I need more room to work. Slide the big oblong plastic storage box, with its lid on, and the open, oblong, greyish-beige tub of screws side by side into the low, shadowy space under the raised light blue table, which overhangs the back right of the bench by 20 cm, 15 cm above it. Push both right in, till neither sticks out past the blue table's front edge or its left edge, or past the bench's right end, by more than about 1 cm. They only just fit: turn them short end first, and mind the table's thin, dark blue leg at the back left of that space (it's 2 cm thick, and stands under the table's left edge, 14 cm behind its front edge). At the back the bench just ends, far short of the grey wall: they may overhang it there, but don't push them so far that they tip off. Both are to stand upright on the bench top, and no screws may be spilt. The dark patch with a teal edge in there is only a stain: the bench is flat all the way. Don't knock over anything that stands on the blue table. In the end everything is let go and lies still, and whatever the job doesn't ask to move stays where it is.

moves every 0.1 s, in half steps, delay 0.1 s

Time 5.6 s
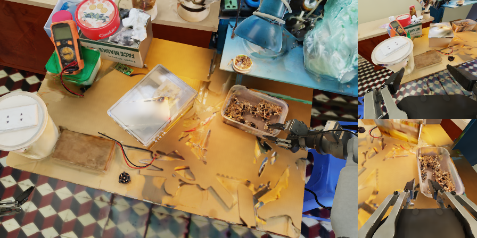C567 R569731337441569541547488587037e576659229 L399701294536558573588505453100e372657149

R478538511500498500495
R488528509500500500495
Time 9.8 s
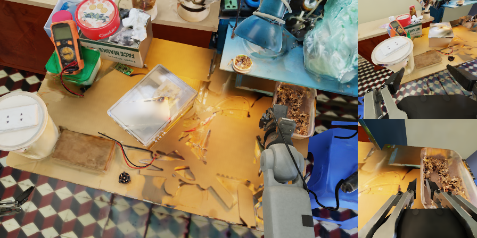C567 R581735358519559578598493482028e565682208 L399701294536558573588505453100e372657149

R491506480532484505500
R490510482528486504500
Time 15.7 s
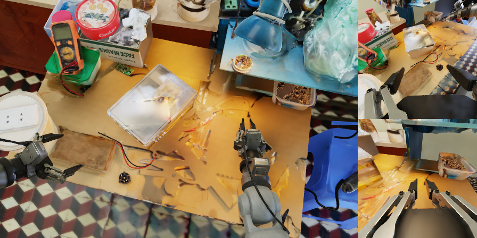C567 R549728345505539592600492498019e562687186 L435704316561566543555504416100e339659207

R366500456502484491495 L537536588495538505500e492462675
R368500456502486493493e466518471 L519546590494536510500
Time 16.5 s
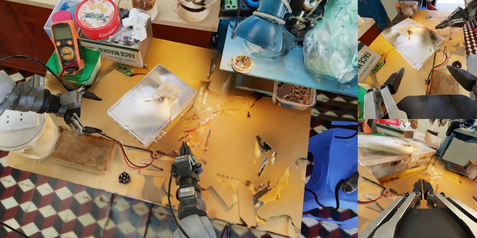C567 R501731327493540592596478517007e551692178 L446719346569572505508499400100e358661260

R426498475500492498500e471512489 L506516542497514503500
R451496485502494500494e475510492 L501512531499508502500
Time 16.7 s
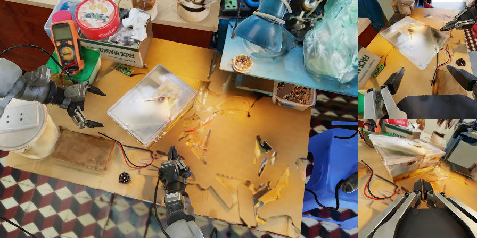C567 R494731324492540591595476519007e549693177 L446721350568573500502498400100e363660265

R467496489502496500494 L503506520498504500500
R485496497 L498506509e504484516
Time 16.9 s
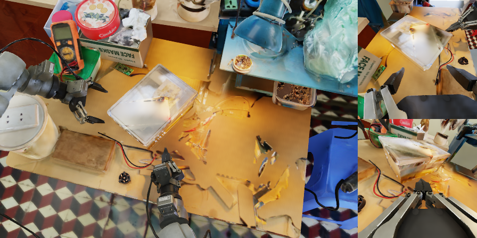C567 R491732323491540591595475521000e547694176 L447721352568573499500498400100e366659269

R492494500 L499502504e496484509
R499492502 L494504501
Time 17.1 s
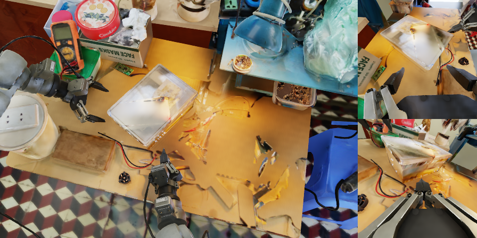C567 R490732323490540591595475521000e547694176 L447722352568573498500497400100e366658269

R499492502
R499494502
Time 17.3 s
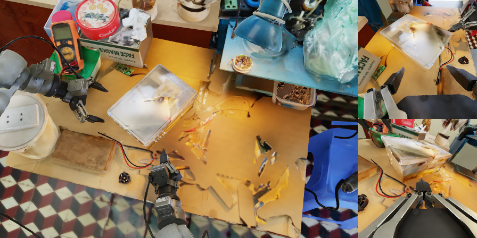C567 R490732323490540591595475521000e547694176 L447722352568573498500497400100e366658270

R499494502
R499494502
R499496502
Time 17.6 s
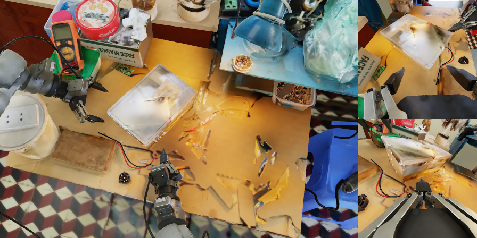C567 R490731323490540591595475521000e547694176 L447722353568573498500497400100e366658270

hold
hold
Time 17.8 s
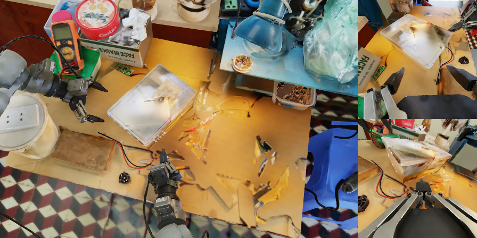C567 R490731323490540591595475521000e547694176 L447722353568573498500497400100e366658270

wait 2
R501502506 L504510501500506500500
R501506514 L509520502500510500500
R503516528 L519544504500518500500
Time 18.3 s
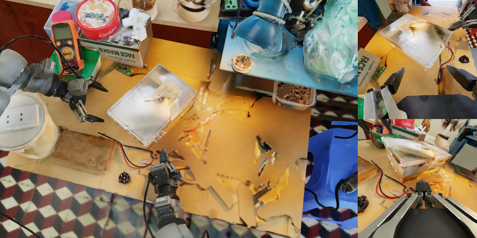C567 R490731324490539591595475521000e546694177 L447723353568573496496498400100e369658272

R503522538 L524562507500524500500
R505524538498502500500 L528562504498516500500
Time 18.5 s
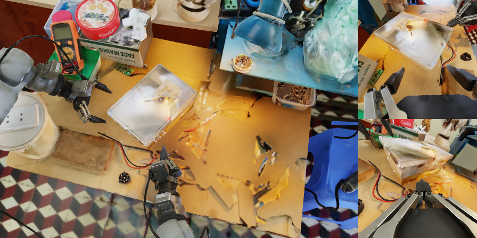C567 R490733328490539591595475521000e545695180 L450729353568573490487499401100e375659275

R505522536 L525552502497506503500e548494530
R497516530 L523536492e520494514
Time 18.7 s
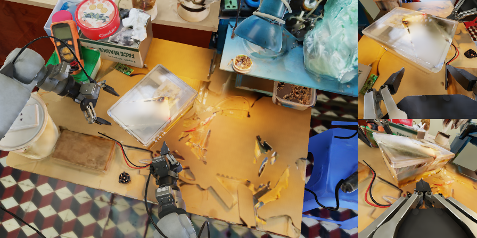C567 R490735331491540591595476520000e544696183 L453734354568573488485498401100e380658279

R493510524 L521524487
R481506523 L524510480
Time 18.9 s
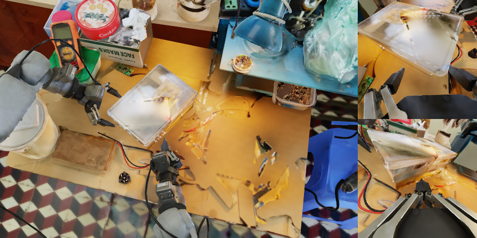C567 R490736334491540591595476520000e542696186 L455737353567573488484498401100e381658279

R475504523 L528504473
R476502518 L525500476
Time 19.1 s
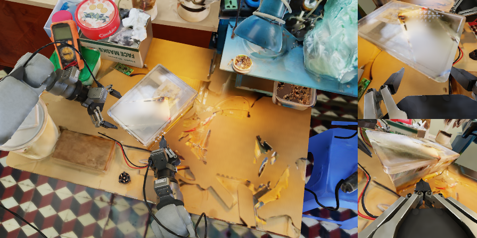C567 R488736336491540591595476520000e541697188 L457737351567574488485498401100e380659278

R481502515 L520500479
R480498509 L518500481
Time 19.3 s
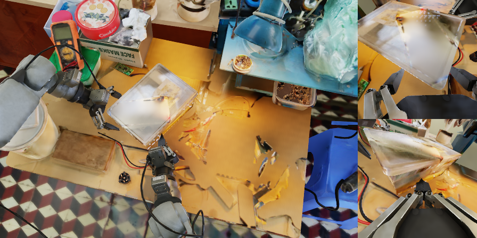C567 R488737337493540591595475519000e540697189 L457737351566574490486498401101e379659277

R481494505e505498513 L520500479497506497500e499494502
R480494503e507498511 L520500479497506497500e499494504
